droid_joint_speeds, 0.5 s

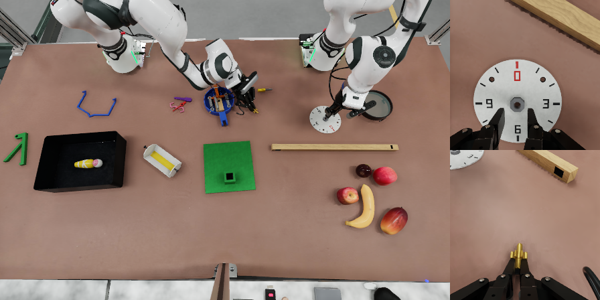R joints 44 46 23 -103 -119 158 116, 274 145 16, 43 51 -75, 79 -62 2, 10. L joints -1 -7 -5 -168 -3 162 -30, 334 500 63, 0 0 -100, 46 -89 0, 32. Camera 819 26 939, -33 -2 -94, 0 100 -2

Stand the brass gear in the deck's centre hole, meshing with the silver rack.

[0.00, -0.02, 0.00, -0.01, 0.02, 0.00, -0.01, 1.00, 0.00, -0.01, 0.00, 0.00, 0.00, -0.01, 0.00, 0.65]
